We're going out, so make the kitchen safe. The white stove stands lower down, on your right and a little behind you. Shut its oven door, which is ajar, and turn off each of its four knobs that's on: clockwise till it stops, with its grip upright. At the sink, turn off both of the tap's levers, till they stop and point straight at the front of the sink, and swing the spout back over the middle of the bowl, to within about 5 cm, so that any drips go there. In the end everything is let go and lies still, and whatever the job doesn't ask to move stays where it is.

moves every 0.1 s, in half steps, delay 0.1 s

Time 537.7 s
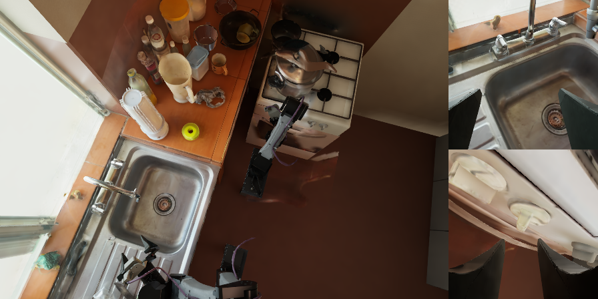C575 R584822383531556577577438515035 L411742226432505573573498569086

R498522514
R496526496
R494526486495502506500
R492524485493500505500
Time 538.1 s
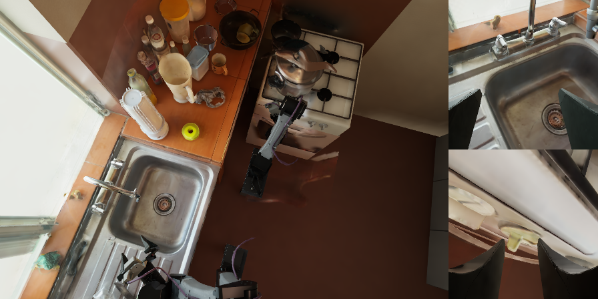C575 R585821388531553579576437512035 L411742226432505573573498569086

R492524485494500503500
R494524486494500503500
R495520488
R498510493
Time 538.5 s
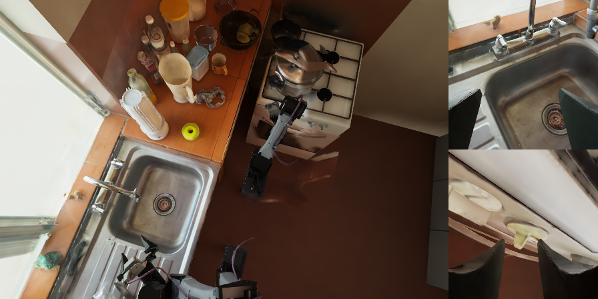C575 R584824386531555578577438514035 L411742226432505573573498569086

R500504497
hold
hold
hold
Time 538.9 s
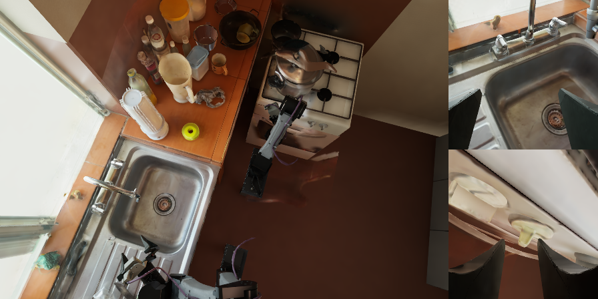C575 R584825386530556577578438514035 L411742226432505573573498569086

hold
R501502501500502500492
R503506503500502500492
R503506506503502500491
R502508507
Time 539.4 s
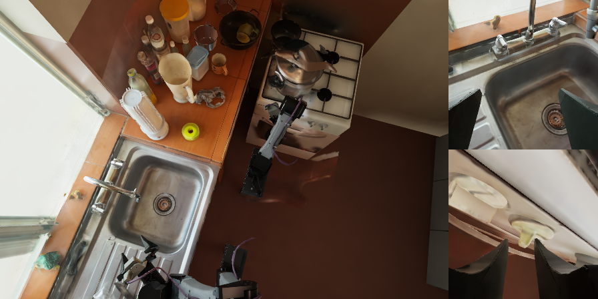C575 R584825386531556577578438514028 L411742226432505573573498569086

R503506508501500501490
R503504511500500500492
R501502511502500504490
R496504510502502510494
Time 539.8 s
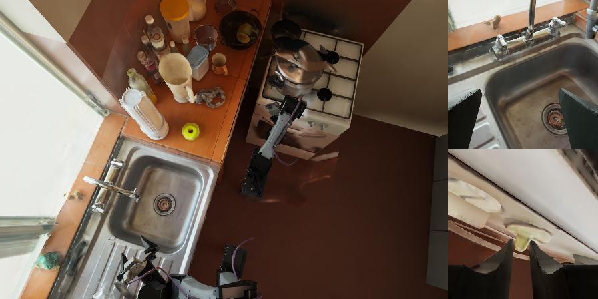C575 R586825387533554577577437511016 L411742226432505573573498569086

R493504507508512524500
R495504509516520539500
R495504509524530554495
R492502512529534564505
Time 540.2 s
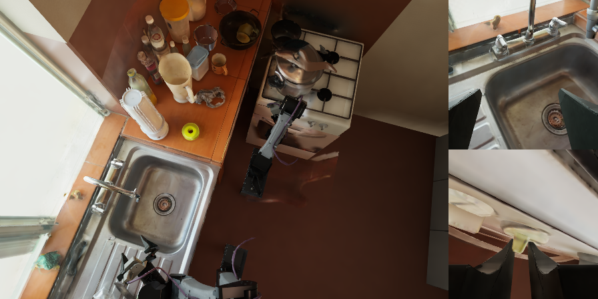C575 R586825387534553577582443503014 L411742226432505573573498569086

R491502513530536571504
R492500515533538573500
R492498515532536569500
R494496513530534565500
